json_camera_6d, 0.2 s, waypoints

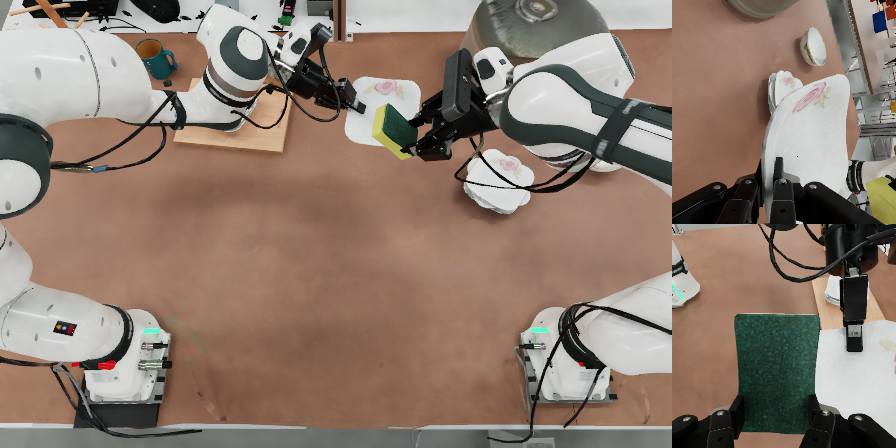R 140 -168 778, -69 15 71, 16 -92 35, 54. L 50 -257 890, 83 32 46, 48 4 -88, 10. Camera 1032, -1 -36 -93
{"right": {"position": [0.140, -0.168, 0.778], "rotation": [-0.708, -0.359, -0.609, 0.163, -0.921, 0.354], "gripper": 0.054}, "left": {"position": [0.050, -0.257, 0.890], "rotation": [0.299, -0.947, 0.117, 0.475, 0.041, -0.879], "gripper": 0.010}}

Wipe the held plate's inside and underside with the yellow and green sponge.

{"right": {"position": [0.137, -0.168, 0.782], "rotation": [-0.709, -0.358, -0.607, 0.162, -0.921, 0.355], "gripper": 0.014}, "left": {"position": [0.050, -0.257, 0.890], "rotation": [0.300, -0.947, 0.117, 0.477, 0.043, -0.878], "gripper": 0.000}}
